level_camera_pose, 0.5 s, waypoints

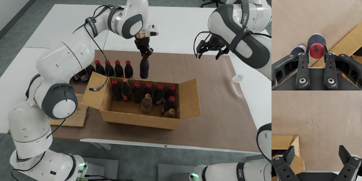R 383 539 532, 1 100 0, 99 -1 -11, 88. L 48 593 613, 13 99 6, 63 -4 -78, 32. Camera 871, -1 85 52, 100 1 0
R596635383501600500599499489088 L512648403513599506563496422032

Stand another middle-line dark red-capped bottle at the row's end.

L507662408513599511565500424000
